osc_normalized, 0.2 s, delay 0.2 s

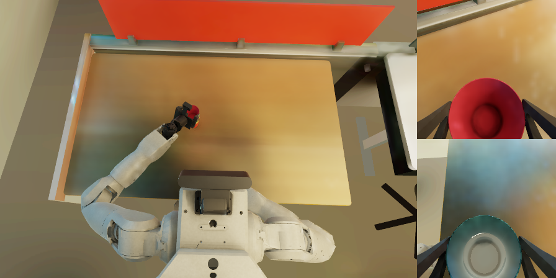R 235 61 84, 17 83 -53, 98 -20 0, 79. L 596 97 182, 72 -46 -53, -54 -84 -1, 78. Camera 54 18 1423, 30 -1 -95, 1 -100 1

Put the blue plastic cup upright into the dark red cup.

[0.000, 0.000, 0.000, 0.000, 0.000, 0.000, -0.65, 0.003, -0.001, -0.034, 0.000, 0.000, 0.000, -0.64]
